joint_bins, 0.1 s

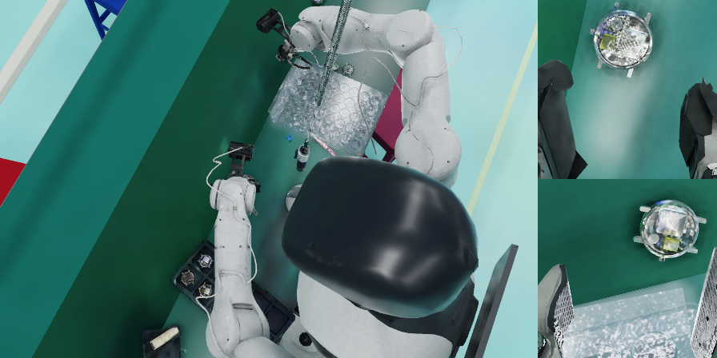R joints -11 -20 -20 -63 16 7 30, 435 -582 72, 36 -11 -93, -28 -96 0, 58. L joints 40 -94 -18 -65 53 -12 -61, 366 -146 69, 10 -36 -93, -96 -28 0, 47. Camera 176 90 1372, 10 -21 -97, -91 -43 0

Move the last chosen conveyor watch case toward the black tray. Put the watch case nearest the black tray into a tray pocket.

126 124 129 135 132 129 128 127 128 124 128 134 129 128 130 100
